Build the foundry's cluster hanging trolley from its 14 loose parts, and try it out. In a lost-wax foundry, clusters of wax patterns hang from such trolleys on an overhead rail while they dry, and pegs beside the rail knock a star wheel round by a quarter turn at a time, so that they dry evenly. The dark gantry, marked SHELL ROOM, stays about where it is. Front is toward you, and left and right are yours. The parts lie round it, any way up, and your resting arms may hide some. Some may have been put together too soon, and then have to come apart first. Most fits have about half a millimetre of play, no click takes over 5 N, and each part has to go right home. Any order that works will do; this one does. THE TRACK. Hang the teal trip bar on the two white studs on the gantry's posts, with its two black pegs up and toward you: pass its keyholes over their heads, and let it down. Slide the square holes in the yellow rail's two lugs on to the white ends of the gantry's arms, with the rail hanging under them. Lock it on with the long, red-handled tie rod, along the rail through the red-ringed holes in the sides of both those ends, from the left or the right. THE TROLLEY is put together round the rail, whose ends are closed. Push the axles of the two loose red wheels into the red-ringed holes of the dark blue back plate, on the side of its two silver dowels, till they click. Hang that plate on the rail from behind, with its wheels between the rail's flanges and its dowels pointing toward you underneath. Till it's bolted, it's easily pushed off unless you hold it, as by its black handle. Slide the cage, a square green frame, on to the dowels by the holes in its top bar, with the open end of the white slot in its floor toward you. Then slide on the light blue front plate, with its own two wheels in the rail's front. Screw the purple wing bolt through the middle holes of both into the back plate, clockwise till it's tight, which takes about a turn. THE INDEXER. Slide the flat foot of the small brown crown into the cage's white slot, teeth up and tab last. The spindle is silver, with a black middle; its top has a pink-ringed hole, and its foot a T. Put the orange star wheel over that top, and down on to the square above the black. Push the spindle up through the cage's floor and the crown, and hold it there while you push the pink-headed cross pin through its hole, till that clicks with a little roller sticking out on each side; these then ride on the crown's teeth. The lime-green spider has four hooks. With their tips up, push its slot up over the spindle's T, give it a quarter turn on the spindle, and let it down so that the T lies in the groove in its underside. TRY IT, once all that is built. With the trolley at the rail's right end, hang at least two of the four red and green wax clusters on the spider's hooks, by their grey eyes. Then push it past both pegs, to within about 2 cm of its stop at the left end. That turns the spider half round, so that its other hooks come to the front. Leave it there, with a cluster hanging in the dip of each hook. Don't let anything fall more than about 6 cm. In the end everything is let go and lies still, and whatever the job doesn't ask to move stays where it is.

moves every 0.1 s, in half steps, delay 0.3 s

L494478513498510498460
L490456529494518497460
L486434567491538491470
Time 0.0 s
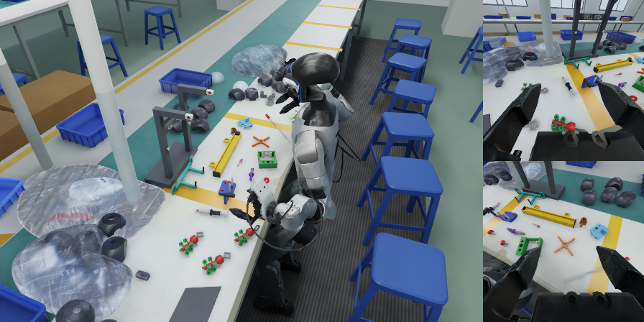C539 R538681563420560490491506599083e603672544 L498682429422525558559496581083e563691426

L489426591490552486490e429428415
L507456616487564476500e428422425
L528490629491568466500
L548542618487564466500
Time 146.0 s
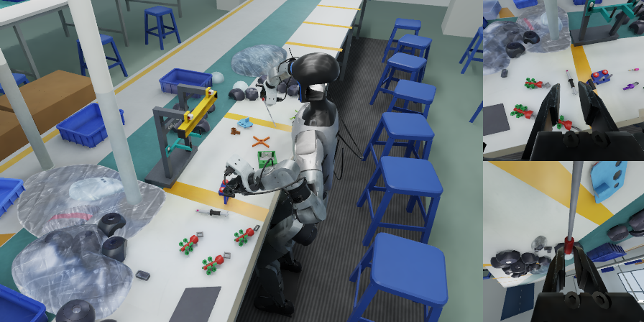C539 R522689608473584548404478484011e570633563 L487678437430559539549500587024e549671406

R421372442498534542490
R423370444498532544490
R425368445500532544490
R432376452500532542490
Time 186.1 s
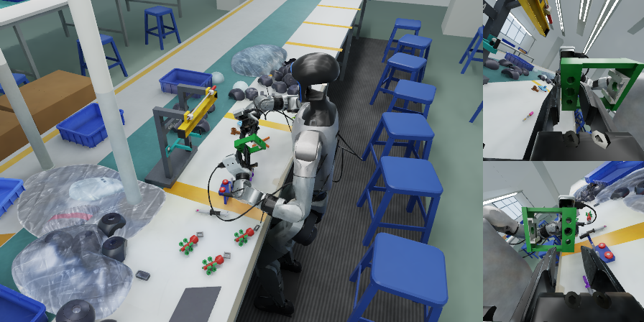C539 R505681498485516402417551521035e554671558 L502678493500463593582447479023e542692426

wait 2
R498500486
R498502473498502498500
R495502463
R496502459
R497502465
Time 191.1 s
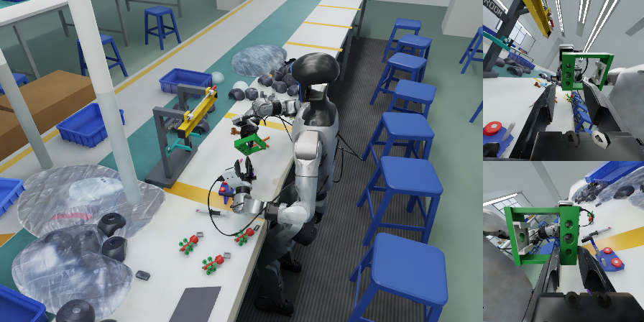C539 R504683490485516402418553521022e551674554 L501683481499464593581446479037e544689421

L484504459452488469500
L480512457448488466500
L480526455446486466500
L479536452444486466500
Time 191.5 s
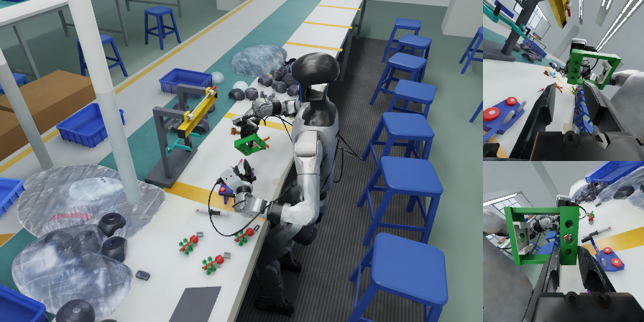C539 R504683490485516402418553521022e551674554 L499685475490492599573431502037e545680413

L479550450444484466500
L477560448445484464500
L481566451450484467500
L484570455454486469500
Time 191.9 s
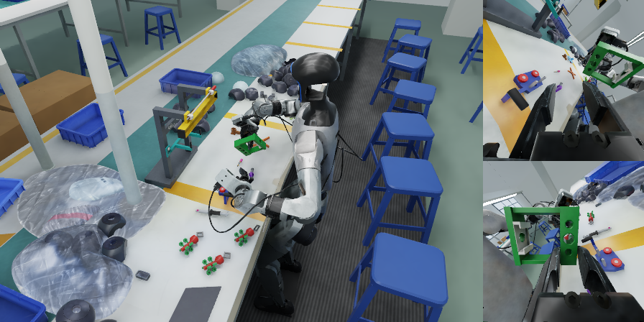C539 R504683490485516402418553521022e551674554 L496692466485530594557425533037e542669407

L491562466463488474500
L494550473473492480500
L498528484486494488500
L499514490493496493500e495508503
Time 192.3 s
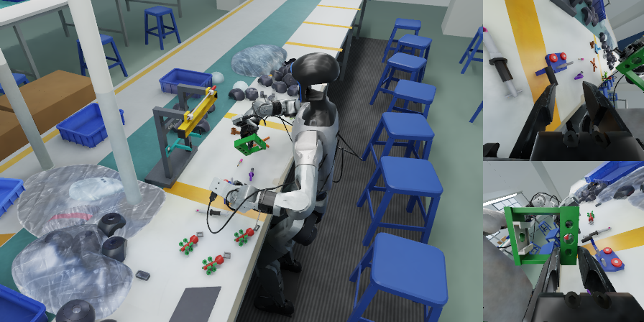C539 R504683490485516402418553521022e551674554 L493703459486558580541430558037e538664406

L497502493e500508502
L494498497
L491496493
L493496495
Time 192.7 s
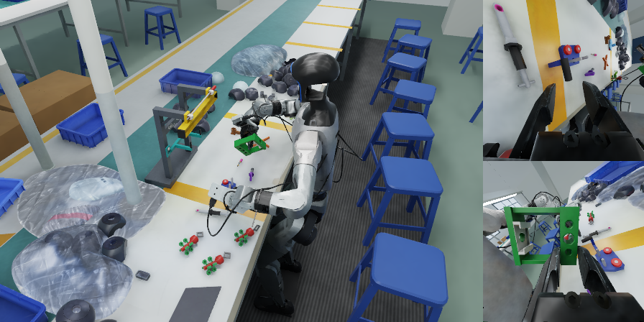C539 R504683490485516402418553521022e551674554 L494707458488563577536431563037e536664407

L494496497
L496498497
hold
hold
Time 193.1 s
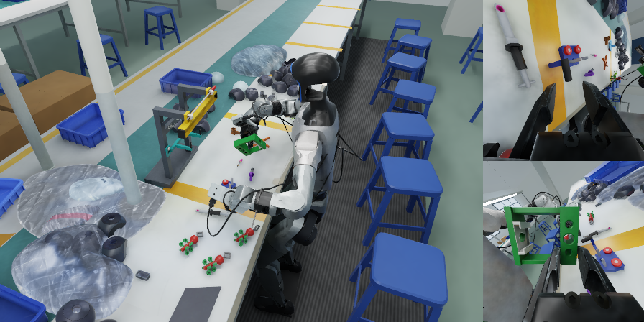C539 R504683490485516402418553521022e551674554 L493707457488563576536431563037e536665407

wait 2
R494508497514496504490
R489516494525494506490
R483534491548488507490
R483550491560486507490
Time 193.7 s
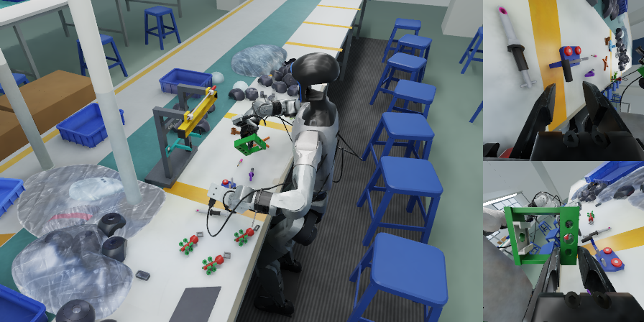C539 R504682490485516402417552521022e550674554 L493707457487564576536431563037e536665407

R479556491568484508490
R479562493572484506490
R477562495576484507490
R476562499576484509490
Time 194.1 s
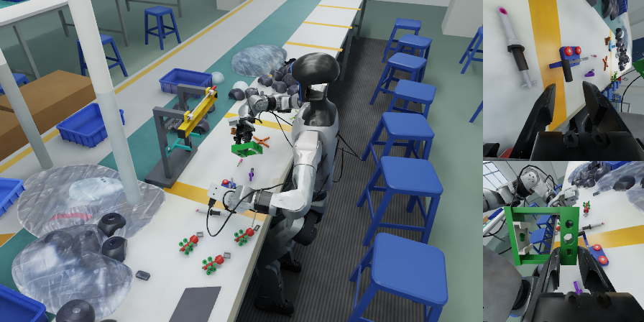C539 R500685488490540409412539527022e542668553 L493707457487564576536431563037e536665407

R473562502576486509490
R469558506575486511490
R470558510573488511490
R470556514567490512490
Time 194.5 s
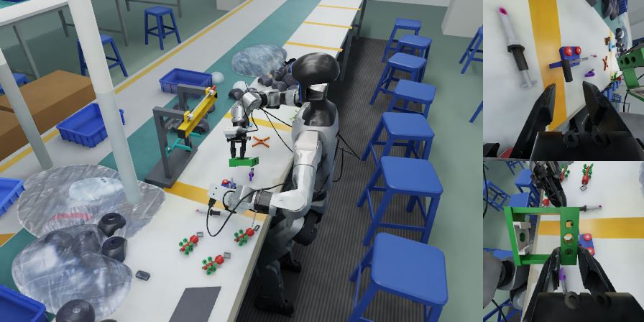C539 R496693485496574432406520527022e529658545 L493707457487564576536431563037e536665407

R477556517547496509490
R482554516529500506490
R488536516514504504490
R490518511508502503490
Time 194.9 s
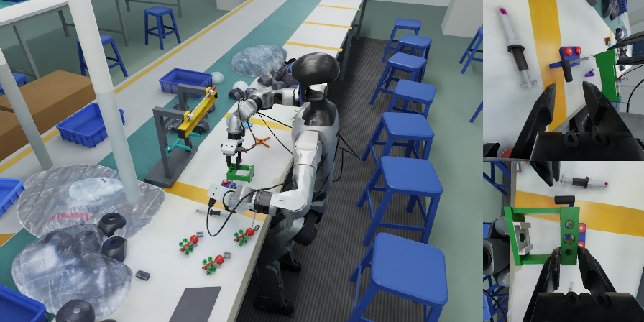C539 R493701483496593465402503521022e521652531 L493707457487564576536431563037e536665407

R491506509
R491502507
R493500505
R493500505
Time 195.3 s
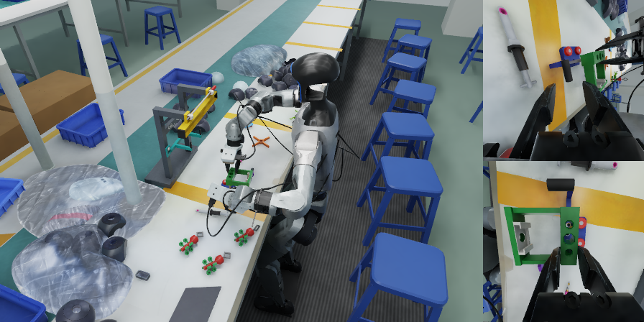C539 R492707485495596472402501521022e520653528 L493707457487564576536431563037e536665407

R495500505
R495500503
hold
hold
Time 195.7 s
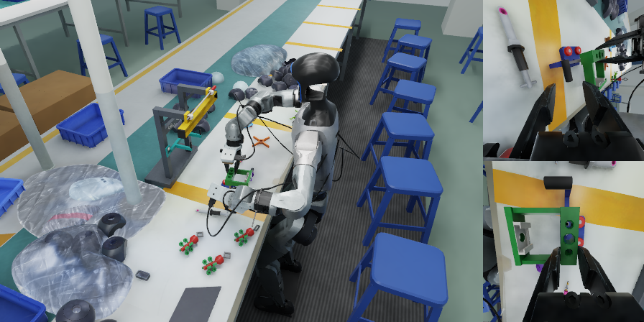C539 R491707485494596473402500522022e520653528 L493707457487564576536431563037e536665407

hold
hold
R502500498
R505502497
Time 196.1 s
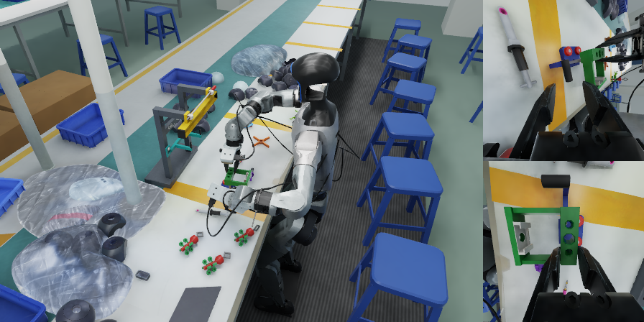C539 R491707486493596474402499522022e520653527 L493707457487564576536431563037e536665407

R505502495500498498490
R505502491
R503502494
hold
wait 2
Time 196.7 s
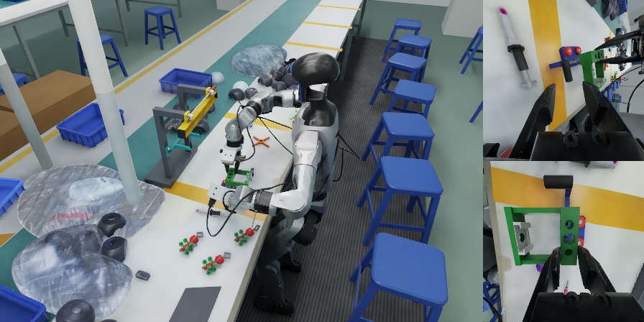C539 R491707485494597474402500521022e520653527 L493707457487564576536431563037e536665407

R500504500
R500506500
R500508500
R502510500
R502510500
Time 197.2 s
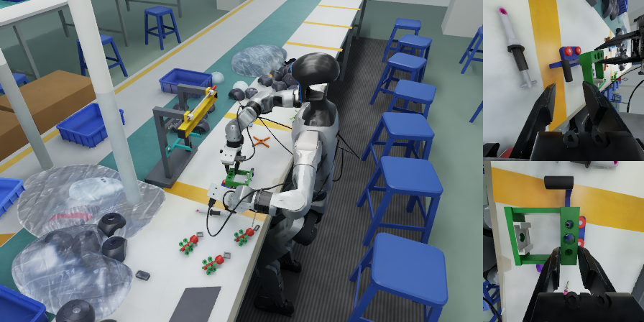C539 R491707485494596474402500521022e520653527 L493707457487564576536431563037e536665407

R502510500
R500510500
R500512500
R500512500
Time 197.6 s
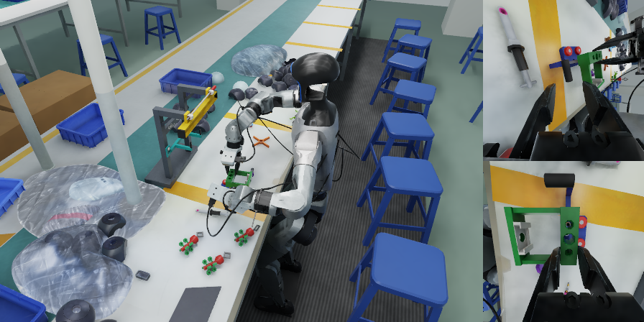C539 R491709485495596474402500521022e520654527 L493707457487564576536431563037e536665407

R500512500
R500514500
R500512500
R500512500
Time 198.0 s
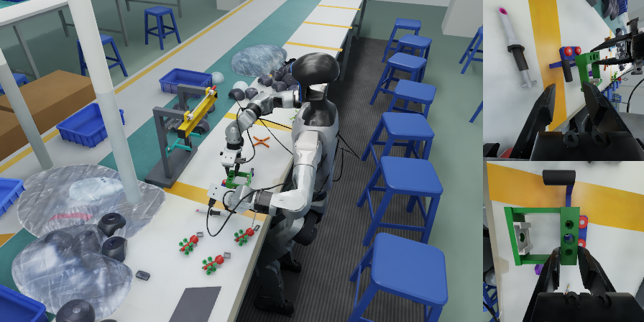C539 R491710485495596474402500521022e520654526 L493707457487564576536431563037e536665407

R502512500
R502514500
R502512500
R500512500
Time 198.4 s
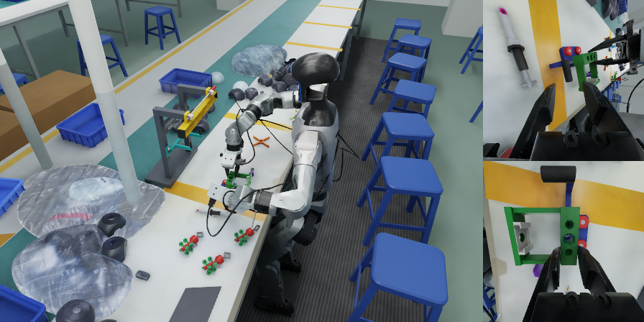C539 R491712485495596474402500521022e521655526 L493707457487564576536431563037e536665407

R500512500
R500512500
R502510500
R502512500
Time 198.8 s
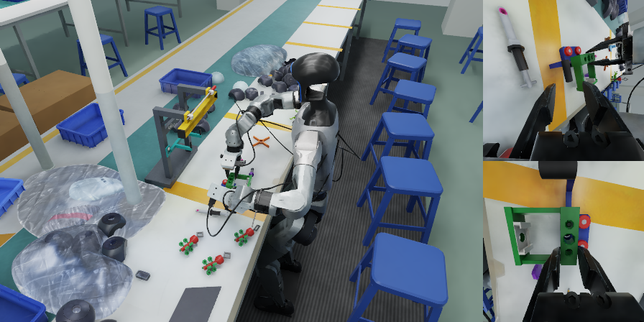C539 R491713485495596474402500521022e521656526 L493707457487564576536431563037e536665407

R502514498
R500514498
R500512500
R502512500
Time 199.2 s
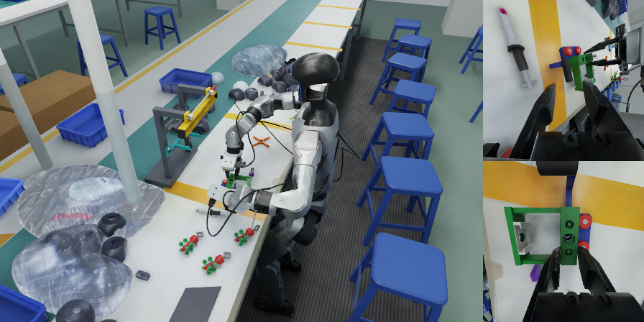C539 R491715485495596474402500521022e521657526 L493707457487564576536431563037e536665407

R502512500
R502514500
R502512500
R502508498
